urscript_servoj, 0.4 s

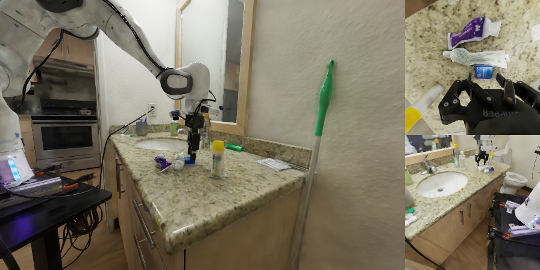R joints -48 32 -10 -103 6 131 -7, 343 -532 26, -5 6 -100, 82 57 -1, 73. Camera -183 -800 200, 91 38 -15, 39 -92 3
servoj([-0.8373, 0.5531, -0.1728, -1.8063, 0.0999, 2.2800, -0.1214])
rq_move(45)

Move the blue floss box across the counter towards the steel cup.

servoj([-0.8415, 0.5583, -0.1673, -1.8297, 0.1074, 2.3081, -0.1370])
rq_move(43)
